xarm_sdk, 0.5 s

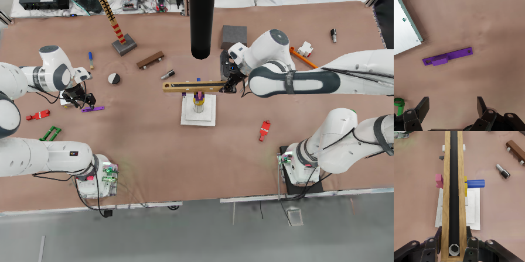R 294 -127 278, 2 41 -91, 100 -3 1, 34. L 300 562 120, -29 5 -96, -14 -99 -1, 74. Camera -177 11 1164, 29 -1 -96, -6 -100 0
right.set_servo_cartesian([294.4, -126.9, 278.4, 179.6, -24.3, 88.7])
right.set_gripper_position(350)
left.set_servo_cartesian([299.7, 562.2, 119.6, -179.5, 16.8, -8.1])
left.set_gripper_position(748)

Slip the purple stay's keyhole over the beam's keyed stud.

right.set_servo_cartesian([294.4, -126.9, 278.4, 179.5, -24.3, 88.6])
right.set_gripper_position(4)
left.set_servo_cartesian([353.7, 594.7, 78.8, -179.6, 15.1, 5.4])
left.set_gripper_position(749)
